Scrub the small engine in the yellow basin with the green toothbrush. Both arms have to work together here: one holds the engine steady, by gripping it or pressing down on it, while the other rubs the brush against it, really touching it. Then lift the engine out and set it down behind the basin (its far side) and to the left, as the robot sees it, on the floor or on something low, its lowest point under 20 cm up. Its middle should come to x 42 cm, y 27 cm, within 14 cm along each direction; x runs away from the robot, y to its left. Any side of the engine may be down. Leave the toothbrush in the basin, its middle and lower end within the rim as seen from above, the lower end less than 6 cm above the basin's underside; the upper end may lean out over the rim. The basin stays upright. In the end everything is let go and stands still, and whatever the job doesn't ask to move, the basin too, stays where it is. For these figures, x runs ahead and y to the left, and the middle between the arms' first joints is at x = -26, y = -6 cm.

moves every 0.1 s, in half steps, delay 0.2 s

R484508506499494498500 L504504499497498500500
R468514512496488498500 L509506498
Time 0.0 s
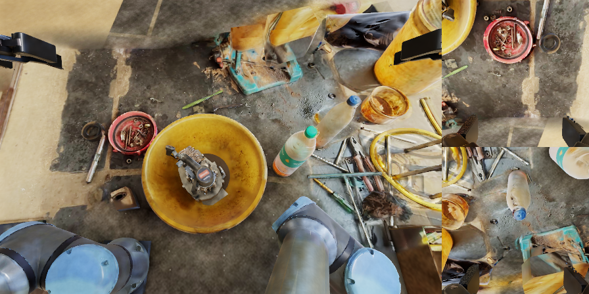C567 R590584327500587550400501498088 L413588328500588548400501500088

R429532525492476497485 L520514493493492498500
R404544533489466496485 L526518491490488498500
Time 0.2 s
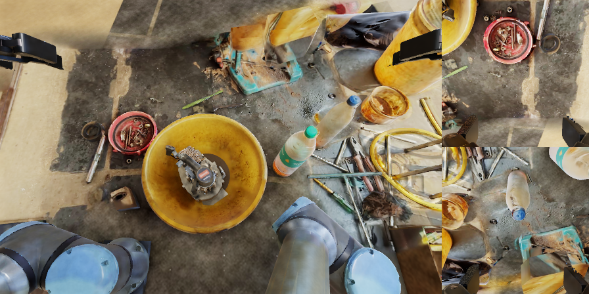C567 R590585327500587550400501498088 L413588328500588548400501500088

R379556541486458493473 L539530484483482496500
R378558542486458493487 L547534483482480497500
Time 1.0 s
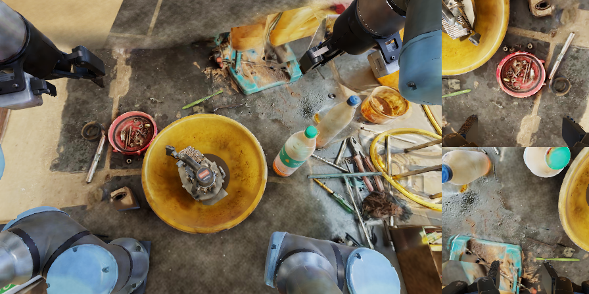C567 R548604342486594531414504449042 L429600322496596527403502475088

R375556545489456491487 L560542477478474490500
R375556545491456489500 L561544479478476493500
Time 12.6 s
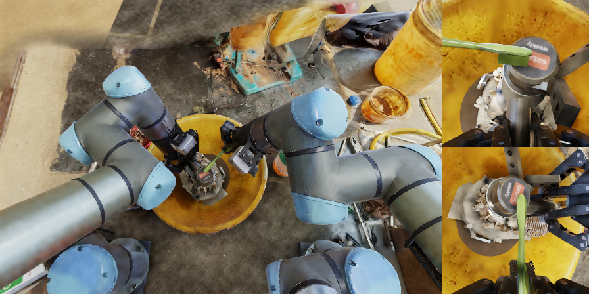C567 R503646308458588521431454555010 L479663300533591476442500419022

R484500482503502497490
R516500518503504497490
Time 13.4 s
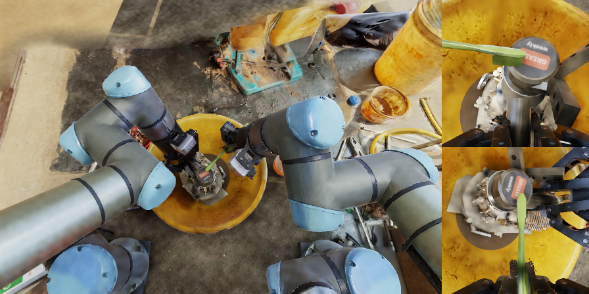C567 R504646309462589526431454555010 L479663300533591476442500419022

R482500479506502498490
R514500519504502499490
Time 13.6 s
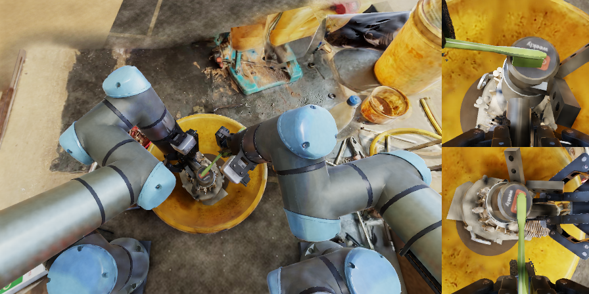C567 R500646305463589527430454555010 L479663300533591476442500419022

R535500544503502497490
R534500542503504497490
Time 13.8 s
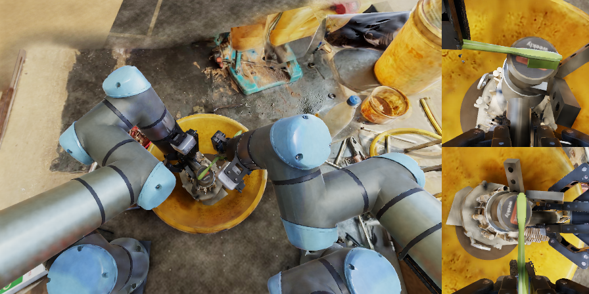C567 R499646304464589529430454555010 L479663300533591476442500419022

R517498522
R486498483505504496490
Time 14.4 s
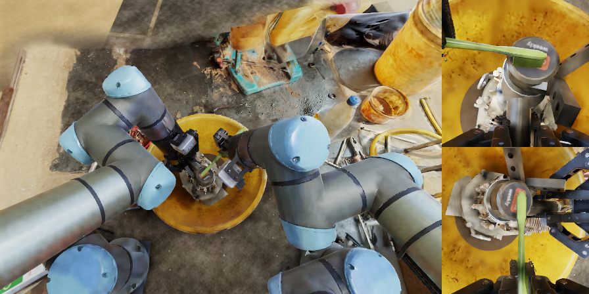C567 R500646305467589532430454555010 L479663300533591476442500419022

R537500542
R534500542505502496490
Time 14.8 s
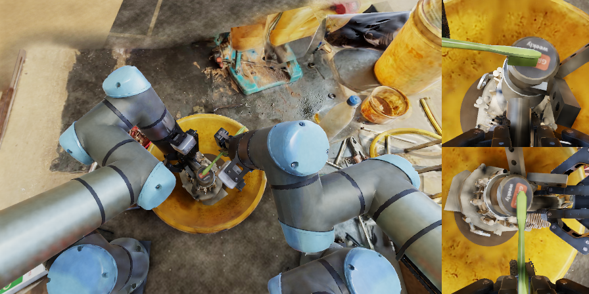C567 R503646308469588535430454555010 L479663300533591476442500419022

R465498459
R462500459505504496490
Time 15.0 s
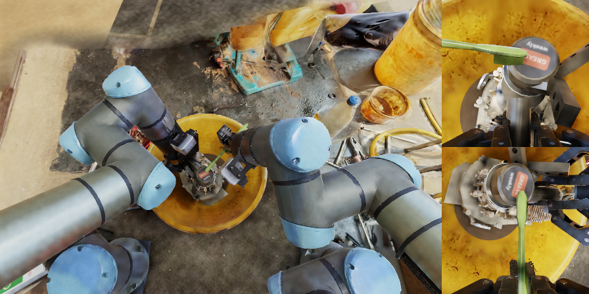C567 R504646309470588536430454555010 L479663300533591476442500419022

R483502480
R516502518505502496490
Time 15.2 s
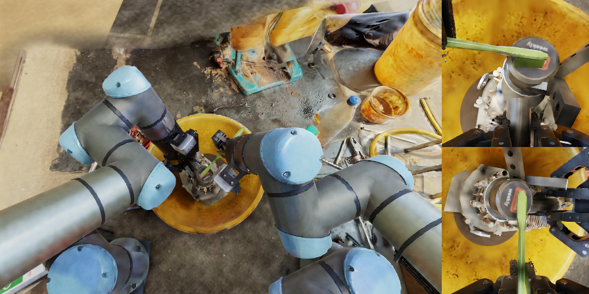C567 R500646305471588538430454555011 L479663300533591476442500419022

R537500542
R534500542505502496490
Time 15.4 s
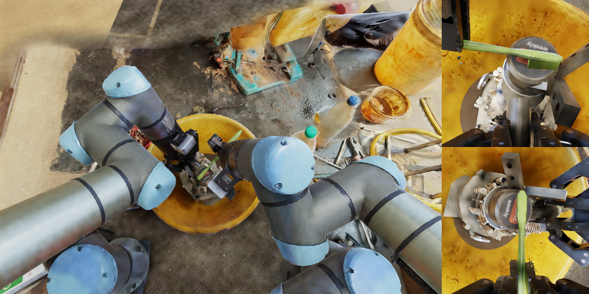C567 R499646304472588539430454555011 L479663300533591476442500419022

R517500522
R484498485506504498490
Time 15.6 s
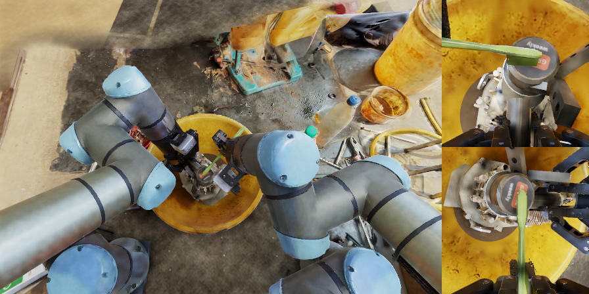C567 R503646308473588540430454555010 L479663300533591476442500419022

R465498459
R465500459503504497490
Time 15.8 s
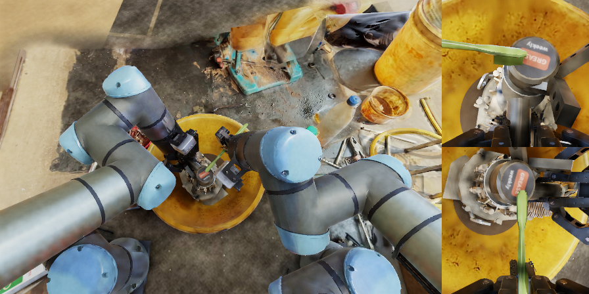C567 R504646309475588541430454555010 L479663300533591476442500419022

R482500479503502497490
R514498519505502496490
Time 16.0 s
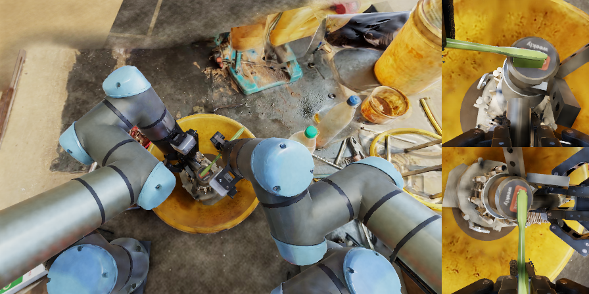C567 R500646305475587543431454555010 L479663300533591476442500419022

R535498544506502498490
R535500544
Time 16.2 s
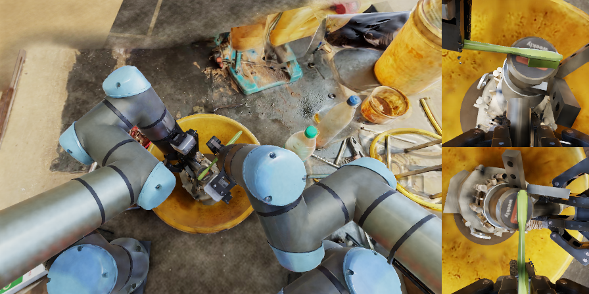C567 R499646304477587543431454555010 L479663300533591476442500419022

R518502521503502497490
R512490505
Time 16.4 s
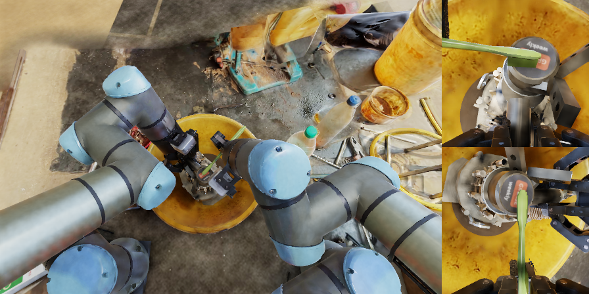C567 R503646308478586545430454555010 L479663300533591476442500419022

R521478503
R555468505
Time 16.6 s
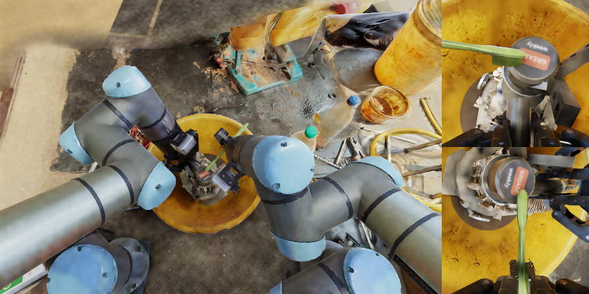C567 R504646309479586546430454555010 L479663300533591476442500419022

R582464509
R610476511
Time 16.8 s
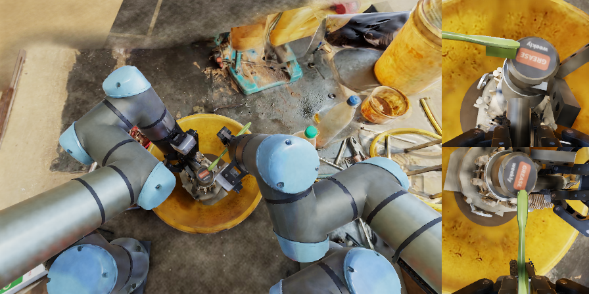C567 R506644309479586546430454555010 L479663300533591476442500419022

R617486510
R594496508
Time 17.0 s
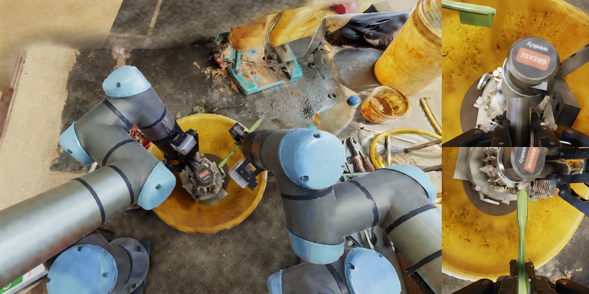C567 R513641310479586546430454555010 L479663300533591476442500419022

R565496507
R525500502
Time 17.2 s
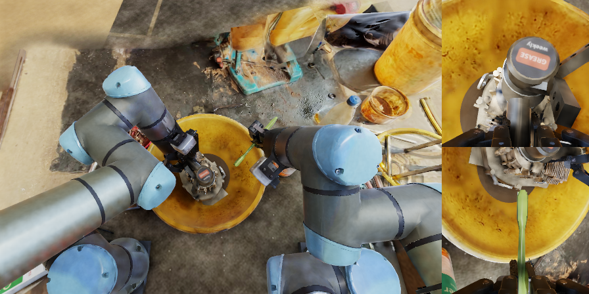C567 R524640311479586546430454555010 L479663300533591476442500419022

R511500501
hold
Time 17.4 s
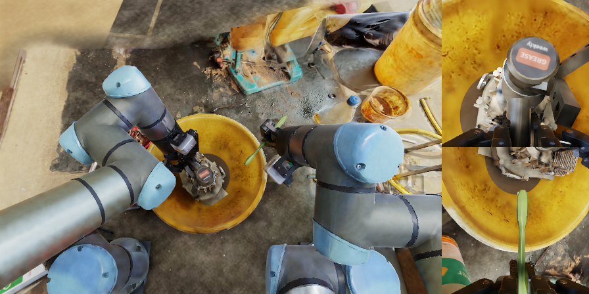C567 R531639312479586546430454555010 L479663300533591476442500419022

hold
hold
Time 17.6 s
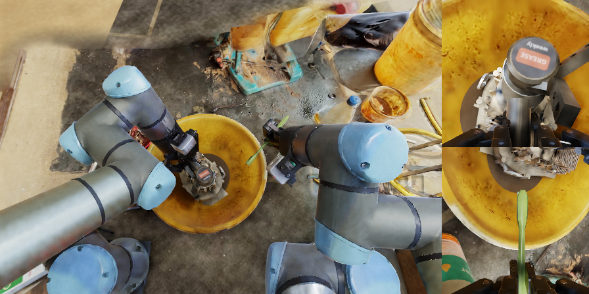C567 R532639312479586546430454555010 L479663300533591476442500419022

L502498499
L502496499
L504492499503500503490
L507488499505500506490
L511484498506500510490
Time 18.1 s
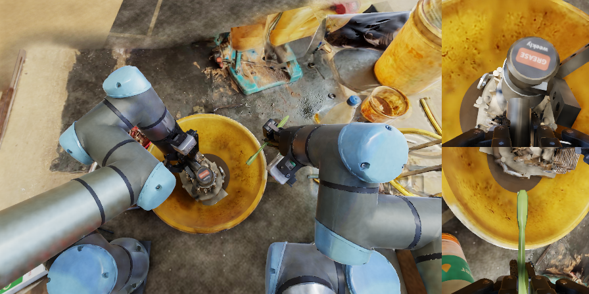C567 R532639312479586546430454555010 L479663300532592476442499419022

L513484497506498510490
L516484497506500510490
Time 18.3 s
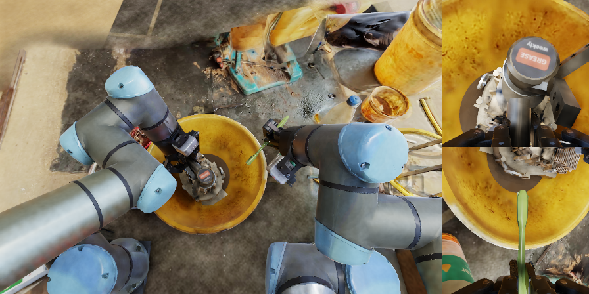C567 R532639312479586546430454555010 L480662299530593477442499419022

L516484497506500510490
L517482498506500510490
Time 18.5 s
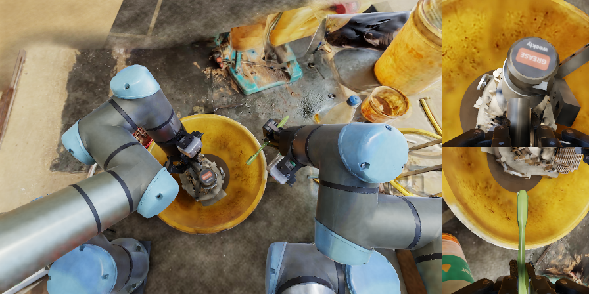C567 R532639312479586546430454555010 L481661299526594479442498418022

L516484497506500510490
L517484496508500512490
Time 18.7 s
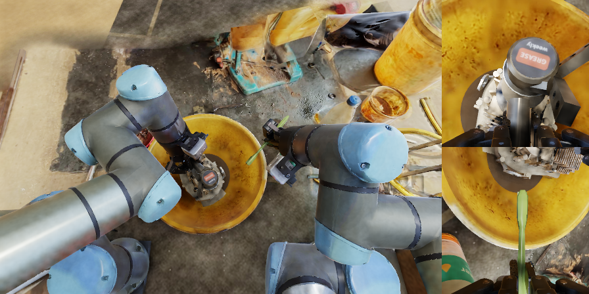C567 R532639312479586546430454555010 L482660298522596481442497419022

L517486496506500513490
L516486497506500510490
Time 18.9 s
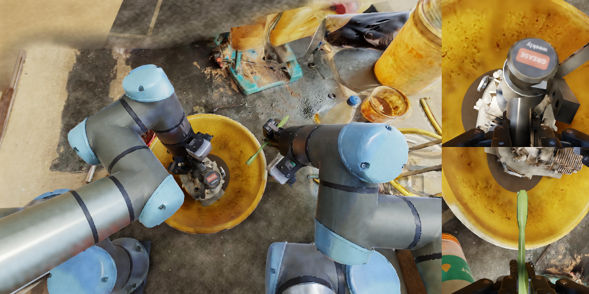C567 R532639312479586546430454555010 L483659298519597483442496418022

L514486498505500509490
L513484497505500509490
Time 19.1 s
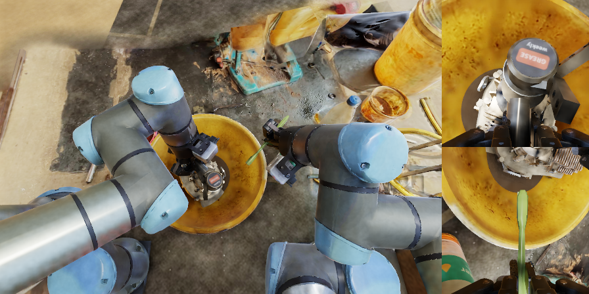C567 R532639312479586546430454555010 L484658297514598484442495418022

L514480498504500507490
L510474499
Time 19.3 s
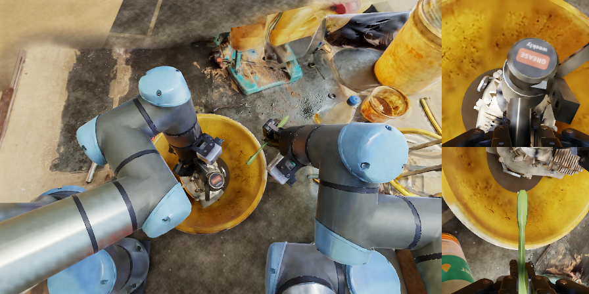C567 R532639312479586546430454555010 L485658297511598486443494418022

L506468500
L503454503
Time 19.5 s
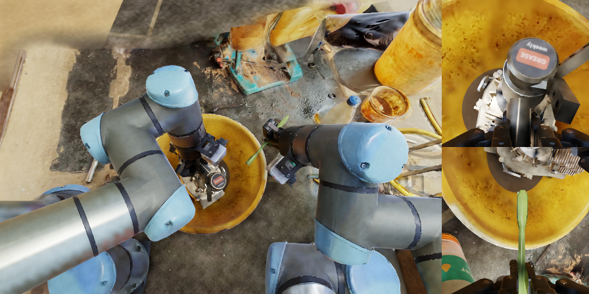C567 R532639312479586546430454555010 L486656297508599487443494418022

L503444503
L505432503
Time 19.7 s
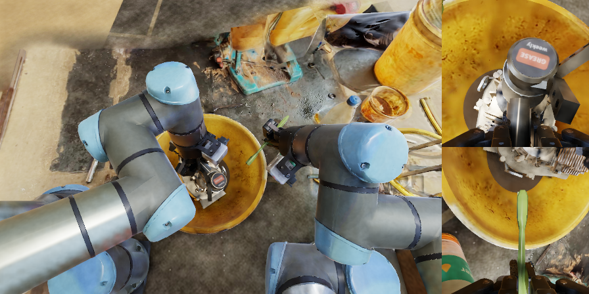C567 R532639312479586546430454555010 L486654297508599487443494418022

L503428503
L504430502
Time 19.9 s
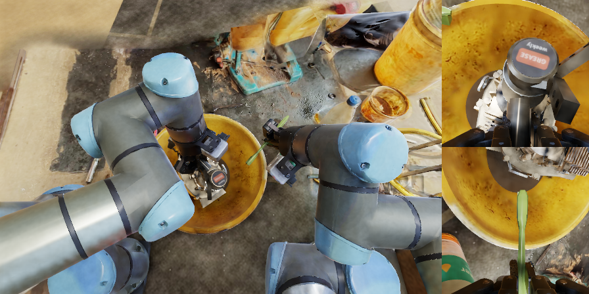C567 R532639312479586546430454555010 L486648297508599487443493418022

L501436502
L501452502
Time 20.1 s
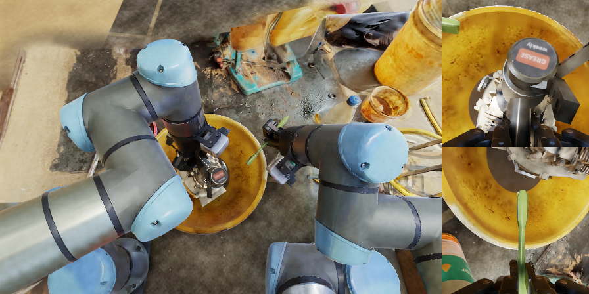C567 R532639312479586546430454555010 L486642297508599487443494418022

L503460503
L503478503
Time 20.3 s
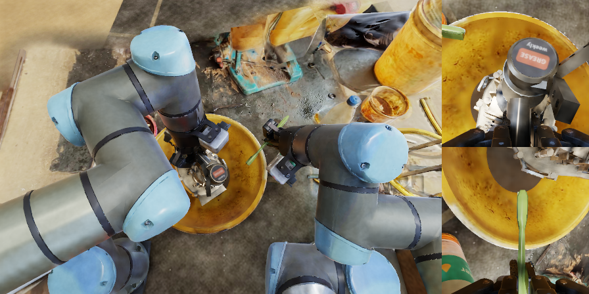C567 R532639312479586546430454555010 L486637297508599487443494418022

L504486502
L501496502
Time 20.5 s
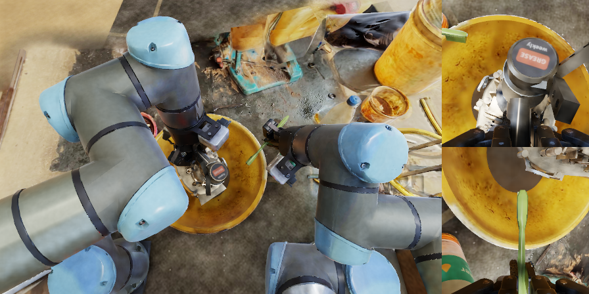C567 R532639312479586546430454555010 L486635297508599487443494418022

L501496502
L501496502
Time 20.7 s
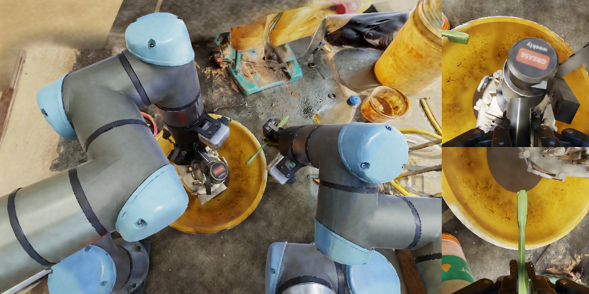C567 R532639312479586546430454555010 L486634297508599487443494418022

L501496502
L501496502
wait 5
L500498503
L497496505
L492488515
L486484520
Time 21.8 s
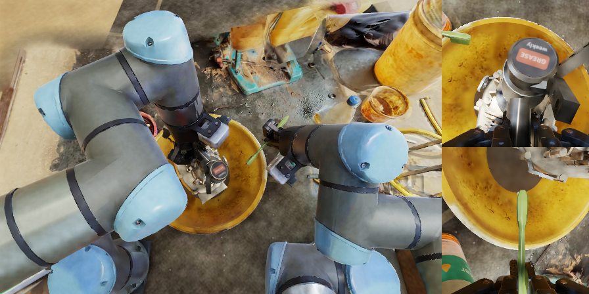C567 R532639312479586546430454555010 L487633297509599487443495418022

L481476533
L476474537
